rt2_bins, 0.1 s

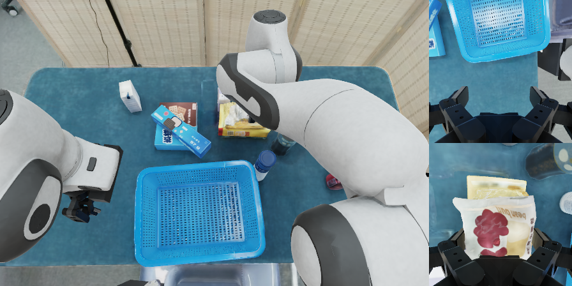R 653 -82 114, -14 -2 -99, -98 -11 14, 85. L 325 250 298, -4 1 -100, -100 1 4, 85. Camera 239 3 854, 36 3 -93, 9 -100 1

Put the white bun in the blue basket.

0 128 128 128 128 124 128 0 128 128 128 128 128 128 0
